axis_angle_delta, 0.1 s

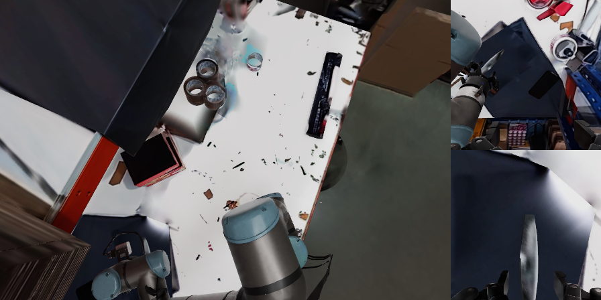R 475 74 73, 0 -1 -100, -74 -68 0, 58. L 379 235 428, 47 0 -88, 1 100 1, 87. Camera 259 -230 1079, 9 -22 -97, -92 -39 0

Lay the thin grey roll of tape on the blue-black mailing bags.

right position: 0.1 -0.6 0.1; rotation: 0.12 -0.03 -0.99 0.7; gripper: 5.8
left gripper: 8.7
